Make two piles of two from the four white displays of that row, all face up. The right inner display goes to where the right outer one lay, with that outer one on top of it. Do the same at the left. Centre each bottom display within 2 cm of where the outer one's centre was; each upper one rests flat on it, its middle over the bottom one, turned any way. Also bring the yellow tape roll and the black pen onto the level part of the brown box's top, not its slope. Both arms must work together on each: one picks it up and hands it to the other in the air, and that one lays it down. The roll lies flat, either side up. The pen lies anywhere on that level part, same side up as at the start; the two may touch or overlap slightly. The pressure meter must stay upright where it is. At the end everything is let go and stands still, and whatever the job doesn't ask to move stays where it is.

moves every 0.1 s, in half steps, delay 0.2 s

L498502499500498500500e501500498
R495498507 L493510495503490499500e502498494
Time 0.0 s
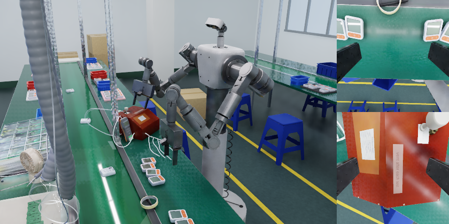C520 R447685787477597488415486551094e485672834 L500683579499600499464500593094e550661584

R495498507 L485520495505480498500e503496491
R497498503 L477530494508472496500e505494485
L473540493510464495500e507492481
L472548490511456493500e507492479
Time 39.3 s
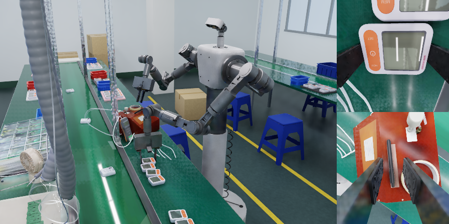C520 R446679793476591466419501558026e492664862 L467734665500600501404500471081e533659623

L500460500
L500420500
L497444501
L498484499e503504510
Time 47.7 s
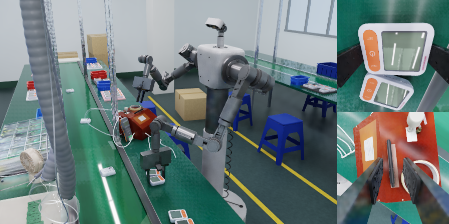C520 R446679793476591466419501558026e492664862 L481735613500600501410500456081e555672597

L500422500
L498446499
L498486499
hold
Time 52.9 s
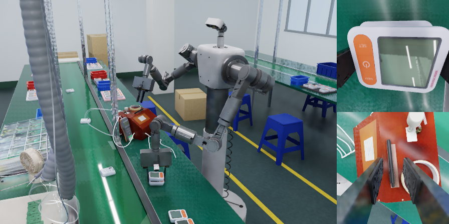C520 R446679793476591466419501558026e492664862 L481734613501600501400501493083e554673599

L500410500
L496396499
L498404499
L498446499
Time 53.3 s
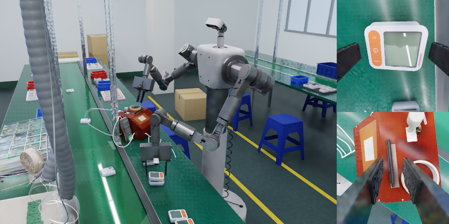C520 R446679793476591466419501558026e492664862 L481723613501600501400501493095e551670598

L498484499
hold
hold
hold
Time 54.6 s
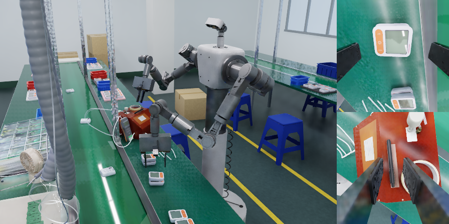C520 R446679793476591466419501558026e492664862 L480712613500600501400500493095e547667598

done
